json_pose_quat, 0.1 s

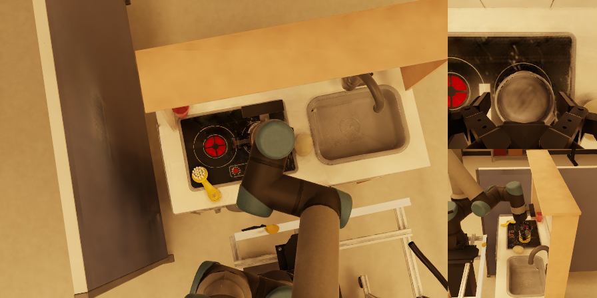R 402 -31 110, 17 0 -99, 0 -100 0, 85. Camera 212 96 1415, 14 -2 -99, -18 -98 0
{"arm": {"position": [0.402, -0.031, 0.110], "rotation": [0.001, -0.996, 0.000, -0.086], "gripper": 0.085}}

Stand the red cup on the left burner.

{"arm": {"position": [0.407, -0.016, 0.162], "rotation": [0.023, -0.993, 0.010, -0.119], "gripper": 0.045}}
